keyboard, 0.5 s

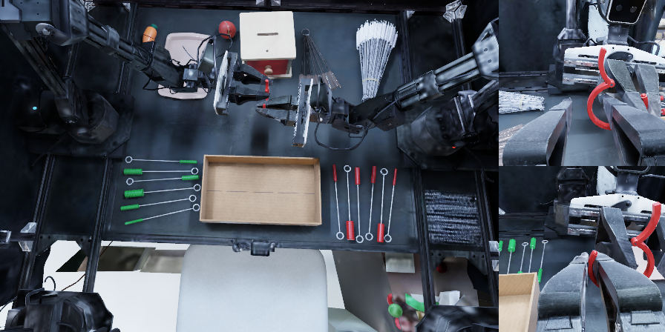R 21 636 298, -99 0 16, 15 -8 98, 2. L 34 634 345, 98 -9 -16, -17 -7 -98, 28. Camera 831, -1 97 25, 100 1 0

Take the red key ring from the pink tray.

R> d1 w1 x2 L> f1 x28
